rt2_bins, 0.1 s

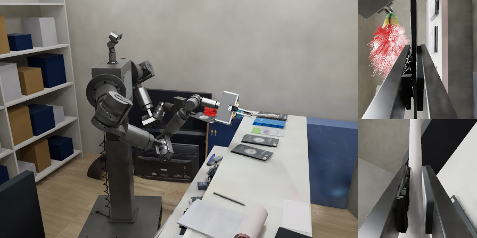R 796 -379 516, 95 -28 -17, -29 -45 -85, 9. L 510 -68 402, 74 -68 0, 0 0 -100, 3. Base. Camera 489 -1938 1054, -4 94 -34, 100 4 0

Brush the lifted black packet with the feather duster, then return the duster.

0 128 128 121 128 128 128 255 128 128 128 128 128 128 255 128 128 128
